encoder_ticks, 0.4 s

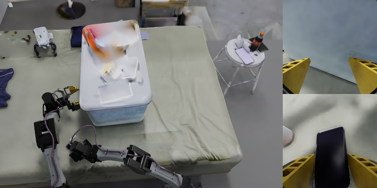R joints 69 150 119 -18 16 17, 274 271 14, 48 49 -73, 72 -70 1, 73. L joints 11 141 92 48 80 -1, 556 258 153, 37 -93 0, -93 -37 2, 94. Camera -245 -8 1354, 55 -8 -83, -8 -100 4
2829,3752,3401,1838,2228,2239,73,2176,3648,3095,2597,2954,2038,94

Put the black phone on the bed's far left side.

2830,3763,3400,1872,2252,2243,32,2175,3649,3097,2601,2955,2035,94
